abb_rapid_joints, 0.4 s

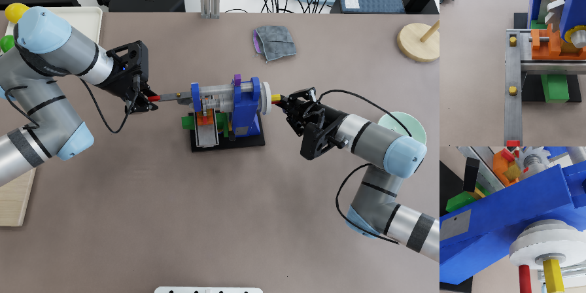R joints 34 -70 77 1 82 317, 566 -182 139, 65 64 -41, 50 4 87, 13. L joints -46 -127 -76 -133 -128 12, 574 149 120, 5 -43 -90, -99 -10 -1, 32. Camera 211 -16 774, 34 -2 -94, 0 -100 1
T_ROB_R: MoveAbsJ [33.6,-70.4,77.1,1.0,82.4,317.3], vmax, fine, tool0;
T_ROB_R: g_MoveTo 12.9;
T_ROB_L: MoveAbsJ [-46.3,-126.6,-76.5,-133.1,-128.2,12.0], vmax, fine, tool0;
T_ROB_L: g_MoveTo 32.0;

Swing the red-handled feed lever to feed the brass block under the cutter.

T_ROB_R: MoveAbsJ [33.1,-71.1,77.7,1.0,82.1,317.2], vmax, fine, tool0;
T_ROB_R: g_MoveTo 0.1;
T_ROB_L: g_MoveTo 31.8;
